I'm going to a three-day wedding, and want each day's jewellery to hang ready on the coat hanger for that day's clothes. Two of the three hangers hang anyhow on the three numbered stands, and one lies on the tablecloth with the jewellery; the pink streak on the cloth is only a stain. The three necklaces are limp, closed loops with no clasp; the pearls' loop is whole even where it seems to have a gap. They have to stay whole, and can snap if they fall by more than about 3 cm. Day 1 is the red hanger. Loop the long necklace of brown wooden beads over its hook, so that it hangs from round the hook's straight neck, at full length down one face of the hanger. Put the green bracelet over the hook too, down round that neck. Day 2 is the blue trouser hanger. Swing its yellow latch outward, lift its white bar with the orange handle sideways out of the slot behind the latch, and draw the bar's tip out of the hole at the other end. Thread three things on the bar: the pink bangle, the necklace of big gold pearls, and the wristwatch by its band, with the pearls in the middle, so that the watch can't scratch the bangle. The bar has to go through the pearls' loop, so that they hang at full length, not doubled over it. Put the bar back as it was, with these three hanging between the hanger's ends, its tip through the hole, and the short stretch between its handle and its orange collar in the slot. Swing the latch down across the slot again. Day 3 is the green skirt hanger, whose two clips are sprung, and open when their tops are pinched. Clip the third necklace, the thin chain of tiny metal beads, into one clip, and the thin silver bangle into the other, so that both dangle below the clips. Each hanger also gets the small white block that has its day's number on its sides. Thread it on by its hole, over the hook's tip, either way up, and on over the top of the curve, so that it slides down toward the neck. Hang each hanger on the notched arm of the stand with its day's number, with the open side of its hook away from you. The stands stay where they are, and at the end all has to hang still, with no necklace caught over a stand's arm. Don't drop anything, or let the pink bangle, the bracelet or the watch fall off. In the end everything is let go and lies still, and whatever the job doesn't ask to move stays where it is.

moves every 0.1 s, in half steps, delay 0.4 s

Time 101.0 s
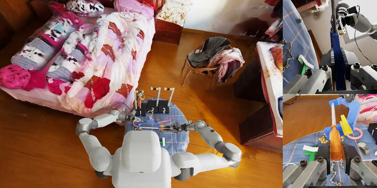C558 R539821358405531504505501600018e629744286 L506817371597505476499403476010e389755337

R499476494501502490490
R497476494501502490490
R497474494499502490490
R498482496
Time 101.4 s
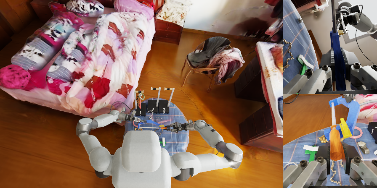C558 R539819358406535505506501600018e630741284 L506817371597505476499403476010e389755337

R498490498
R512494499
R524494497
R528494499
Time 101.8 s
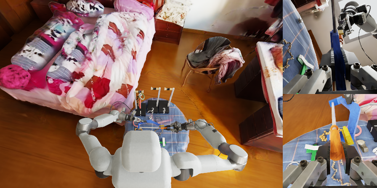C558 R539815357409541506508501600018e631736281 L506817371597505476499403476010e389755337

R518496500
R514498500
R514498502
R516496502
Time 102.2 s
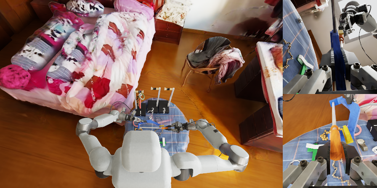C558 R542815356409541506507501600018e632735280 L506816371597505476499403476010e389755337

R516496502
R516496502
R516496502
R514498502
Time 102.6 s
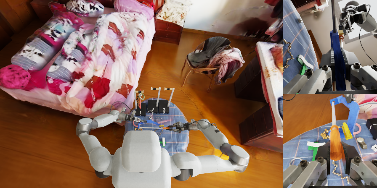C558 R544815356409541506507502600018e632735280 L506817371597505476499403476010e389755337

R508498503
R504498501
R502498502
hold
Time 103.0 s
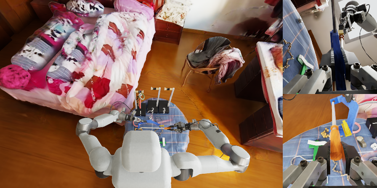C558 R547814355409541506507501600018e632733279 L506817371597505476499403476010e389755337

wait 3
R507486479
R512474454502502500490
R508478449500510502490 L490476513507490505490
R499486456499514504490 L477452525513480510490
R494494465499512504490 L477442525513482506490e444440473
R495496472500512504490 L482438520515484506490e450442472
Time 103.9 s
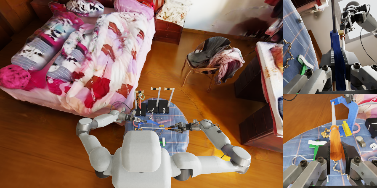C558 R549811353409541508508500600018e632730276 L506817371597505476499403476010e387753336

R493498477500516504490 L480442519516482512490
R495500478498514502490 L478444519513484508490
R495500478499514504490 L484438520515484508490
R494498481501516506490 L481436525518480512490
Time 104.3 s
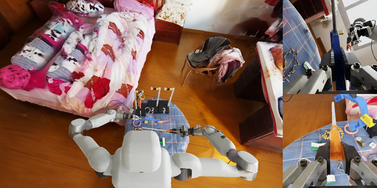C558 R549809347410538519520499598018e633720268 L501808377598516492513406467010e377744329

R496502480498512502490 L484444520513484506490
R493500479498512502490 L490448515515484506490
R496498480500518504490 L486452520520478512490
R494500470499520506490 L485436526522474513490
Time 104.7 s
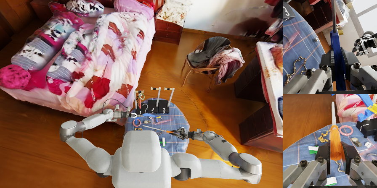C558 R549808345411536529530498595018e632715265 L496800382597524506525411461010e370737322

R492500471499522506490 L491434521522474513490
R493498473501522506490 L496440519522474513490
R492498471499520506490 L498448516522474513490
R493498473499520506490 L505456511522476513490
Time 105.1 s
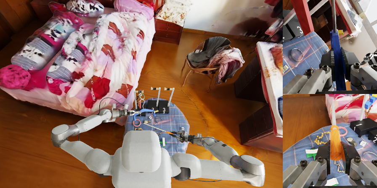C558 R549807343415533540542498591018e631710262 L493791388592531525539419455010e363731313

R493498473500520504490 L507462509522476513490e497506488
R493494477501522506490 L513468506522476513490e502512500
R494492481501522508490 L515472506522476513490
R494492483503522506490 L524482499522476513490
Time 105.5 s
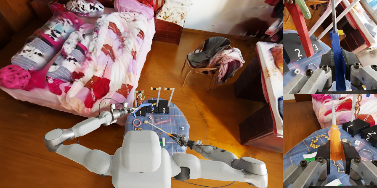C558 R548807339421530553555499583018e630706258 L491783394581535548557432454010e360728307

R494492483503522506490 L532490496522476513490
R492490483503522508490 L539504489520478512490
R492492483503524508490e475524427 L541508489518478512490
R493494489500514504490 L547520488518478514490
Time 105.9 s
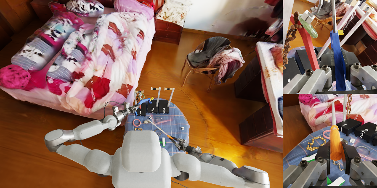C558 R548806335429528565568500574018e628708248 L491777398565533569573448457010e362731311

R493496495 L553524487520478514490
R496496502e486516465 L560540483518476514490
Re480520456 L562548482518476514490e634612574
L565550502518480512490e622616541
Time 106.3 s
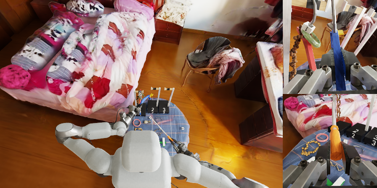C558 R548805332438524575577501563018e624711236 L497778399547527584586462465010e374739326

L550548528513480510490
Re481520464 L532532532509484507490
Re474526451 L516514534504494503490e524550485
R500498502 L505504538e495542472
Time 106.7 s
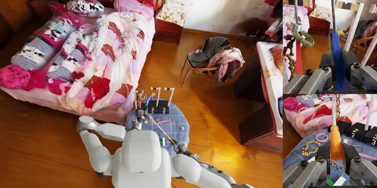C558 R547805332438524575577501564018e621714228 L509786399527516595594477477010e397755342

R498498502 L493502539
Re475524463 L498502531
Re468530452 L499500524e500522484
R502496504 L498498520e500528480
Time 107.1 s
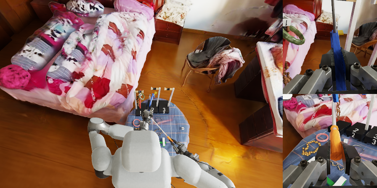C558 R547805332438524575577501564018e618717223 L513788405523514596596480480010e405765342

L496502517
Re476522471 L498502514
Re469530463 L500500514
R500498504 L501498512e502522486
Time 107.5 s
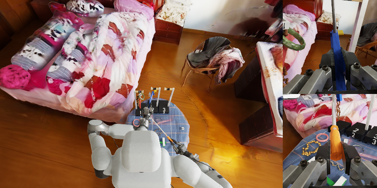C558 R547805332438524575577501564018e614720217 L513788410523514596596479480010e404768340

L502496514e502526482
Re479520478 L499502506
Re479520478 L498502502
hold
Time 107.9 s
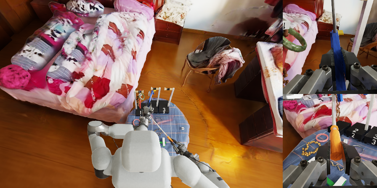C558 R547805332438524575577501563018e610723213 L513788412523514596596480480010e404770338

hold
hold
hold
L500498518
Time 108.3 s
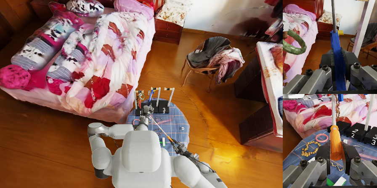C558 R547805332438524575577501563018e608725210 L513789413523514596596479480010e404772336

L500498534502498500490
L499496544
L503496544e510508499
L501494544e508510497
L499498542
L503502526500500502490
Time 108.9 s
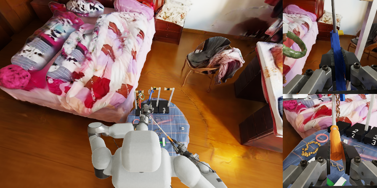C558 R547805332438524575577501564018e608726210 L513789418522513597596480481010e405772337

L507498511500500504490
L524496501501500512490
L536498498502500520490
L528496497502502514490
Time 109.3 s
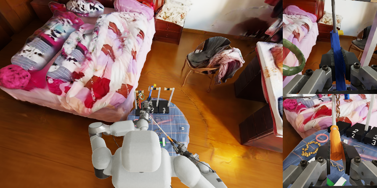C558 R547805332438524575577501564018e608726210 L513789426522513597596480481010e407773337

L520502500501500510490e523510503
L518506502501500512490e524514501
L524508497499500510490
L512510499
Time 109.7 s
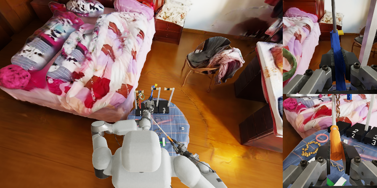C558 R547805332438524575577501564018e608726210 L518789426521514597598491481010e412773340

L506512499
L500516500
L502518498
L504518498e504520485
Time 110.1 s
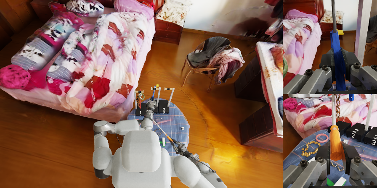C558 R547805332438524575577501564018e608726210 L521790425520515597598496481010e415774340

L504512498e504518485
L502506500
hold
hold
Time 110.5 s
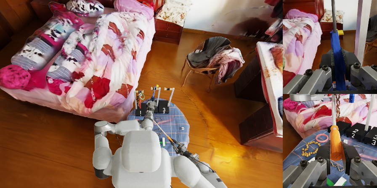C558 R547805332438524575577501564018e608726210 L521793426520515597598497481010e415775339

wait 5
L500502498500500500524
L500502498500500500524
L500502498500500500521
L500500500500500500507
L500500500
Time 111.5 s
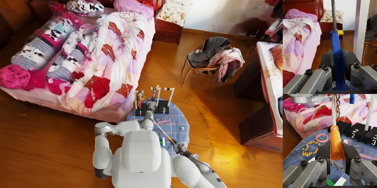C558 R547805332438524575577501564018e608726210 L521793426520515597598496481012e416777338

L502500500
hold
hold
L494494468
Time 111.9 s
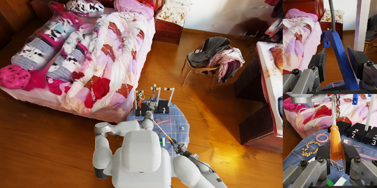C558 R547805332438524575577501564018e608726210 L521794426519516597598496481033e416777338

L489488441
L488488423
L493492446e486528467
L488496449498502500500e481534458
